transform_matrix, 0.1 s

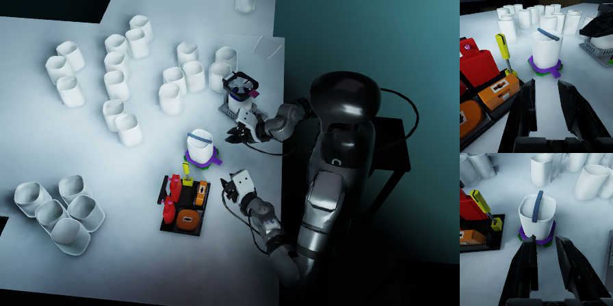R 309 -63 132, 86 11 -50, 13 -99 0, 22. L 267 66 104, 80 -54 -26, -56 -83 0, 27. Camera 58 608 1090, 20 -53 -83, -94 -35 0
right matrix: 0.494 0.130 0.859 0.309 0.062 -0.991 0.115 -0.063 0.867 -0.003 -0.498 0.132; gripper: 0.022
left matrix: 0.214 -0.563 0.798 0.267 -0.148 -0.826 -0.543 0.066 0.966 -0.002 -0.260 0.104; gripper: 0.027

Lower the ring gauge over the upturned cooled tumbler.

right matrix: 0.452 0.167 0.876 0.302 0.073 -0.986 0.150 -0.062 0.889 -0.004 -0.458 0.140
left matrix: 0.214 -0.563 0.798 0.267 -0.148 -0.826 -0.544 0.066 0.966 -0.001 -0.260 0.104
